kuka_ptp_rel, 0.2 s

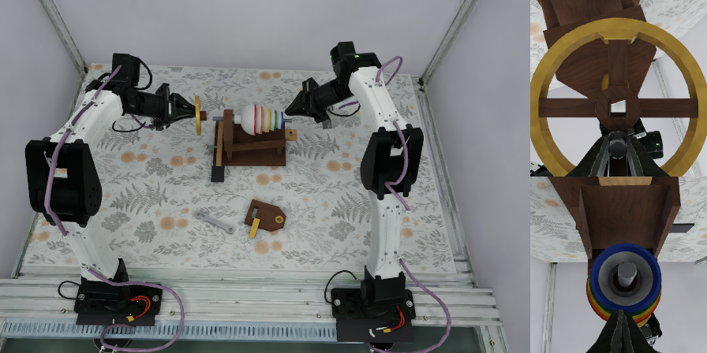R joints 9 131 127 -74 -51 103, 451 -97 178, -1 79 -61, -100 -2 -1, 0. L joints -3 106 86 -40 55 -104, 424 148 198, 24 -83 -49, 95 9 31, 12. Camera -188 -18 956, 49 -2 -87, 1 -100 3

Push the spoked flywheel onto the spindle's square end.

R: PTP_REL {A1 0.16, A2 -0.02, A3 -0.04, A4 0.23, A5 0.04, A6 0.29}
L: PTP_REL {A1 -0.84, A2 -1.06, A3 -1.66, A4 1.99, A5 -1.66, A6 -2.04}
L: GRIP(0.0)
